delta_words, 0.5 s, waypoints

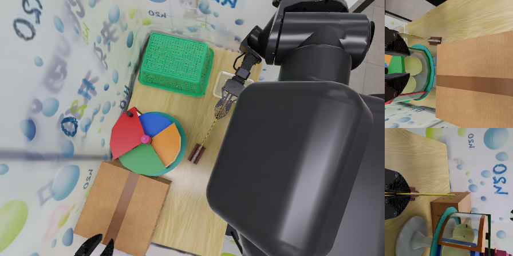R 107 825 180, -48 29 -83, -87 -1 50, 3. L -241 593 -224, 25 82 52, -93 6 35, 27. Camera 973, 0 99 16, 100 0 0

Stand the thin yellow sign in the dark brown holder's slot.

R left 34 down 10 near 59 tipaway 0 close 3 L right 0 tipaway 0 open 1
